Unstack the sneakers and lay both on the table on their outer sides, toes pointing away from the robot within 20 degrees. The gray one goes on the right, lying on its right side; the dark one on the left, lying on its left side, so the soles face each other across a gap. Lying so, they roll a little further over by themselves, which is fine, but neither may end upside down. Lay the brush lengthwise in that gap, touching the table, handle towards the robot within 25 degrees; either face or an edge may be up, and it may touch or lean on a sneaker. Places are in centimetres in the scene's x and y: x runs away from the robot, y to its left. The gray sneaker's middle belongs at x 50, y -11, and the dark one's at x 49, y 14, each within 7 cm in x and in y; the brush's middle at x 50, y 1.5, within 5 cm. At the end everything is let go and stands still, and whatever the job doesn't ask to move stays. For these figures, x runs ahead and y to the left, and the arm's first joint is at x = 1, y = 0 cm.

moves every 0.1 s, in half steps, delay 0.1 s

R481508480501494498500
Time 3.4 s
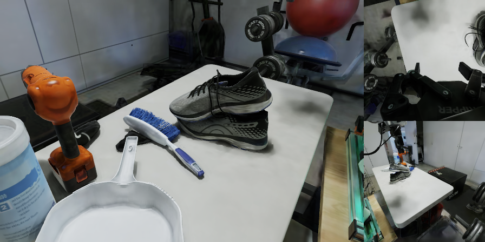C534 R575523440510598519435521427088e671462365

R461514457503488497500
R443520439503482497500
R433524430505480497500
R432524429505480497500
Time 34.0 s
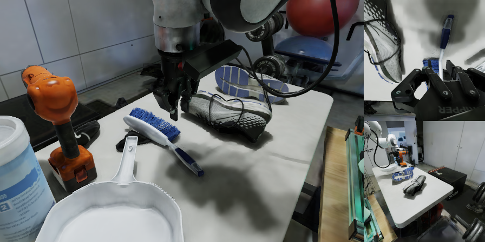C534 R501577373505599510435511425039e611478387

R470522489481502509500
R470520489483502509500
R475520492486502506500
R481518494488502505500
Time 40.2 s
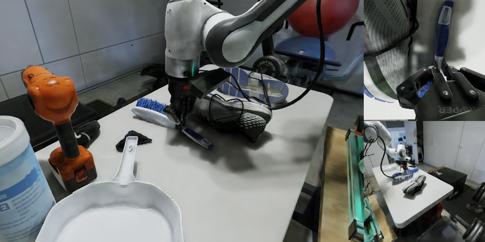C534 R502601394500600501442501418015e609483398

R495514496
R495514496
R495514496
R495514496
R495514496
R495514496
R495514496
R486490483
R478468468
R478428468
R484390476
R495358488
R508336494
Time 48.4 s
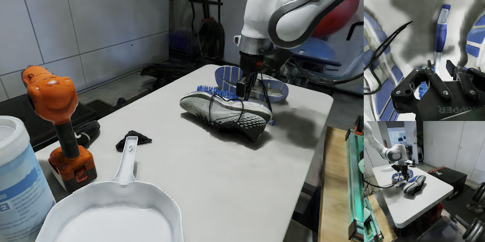C534 R556592427501600502446502416039e644463380

R517360486496498501507
R524366482494496500526
R530372478493496502521
R535374475493496502540
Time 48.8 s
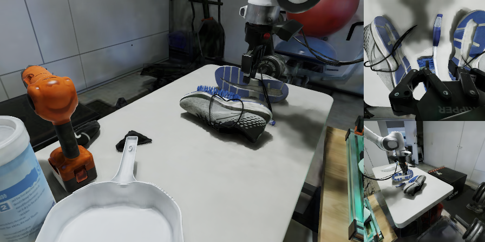C534 R557572426501600503445503417053e653461369

R535374473493496502531
R528412477493494502522
R517450480491494502513
R507484483491494502505
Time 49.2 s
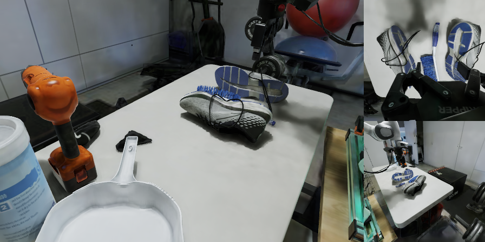C534 R562555424501600505444504417086e661462361

R502502488489494501500
R501506490489494501500
R501506490489494501500
R500506494491496502500
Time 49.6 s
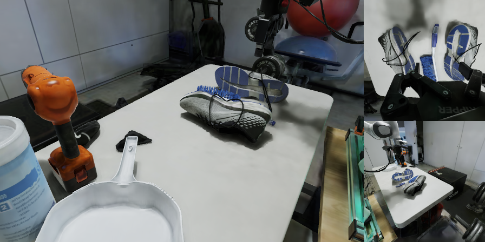C534 R562553423500600503445503416089e663462360

R499504496494498500500
R499504498
hold
hold
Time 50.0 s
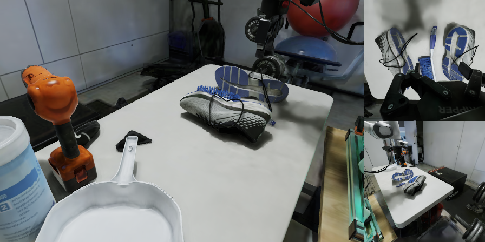C534 R563554423500600500446500416089e662462360

R498498499
R498496501
R498496501
R498496501
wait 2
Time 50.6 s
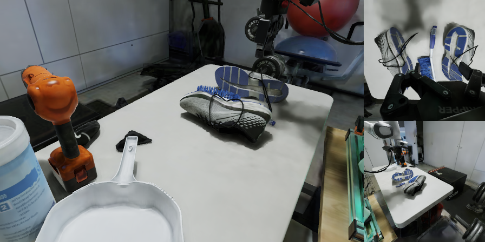C534 R562554423500600500447500416089e662462361

hold
hold
hold
hold
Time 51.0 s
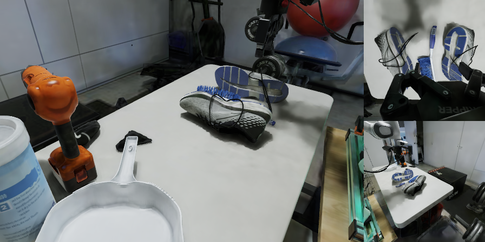C534 R562554423500600500447500415089e662462361

hold
hold
hold
hold
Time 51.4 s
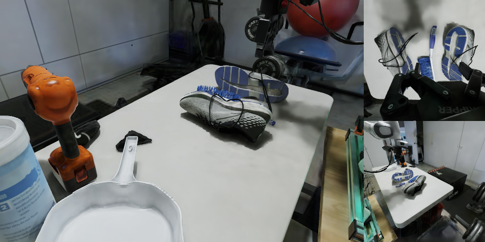C534 R562554423500600500447500415089e662462361

hold
hold
hold
hold
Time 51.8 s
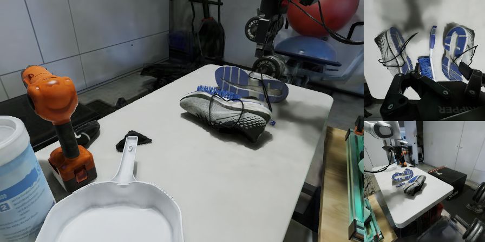C534 R562554423500600500446500416089e662462361

done
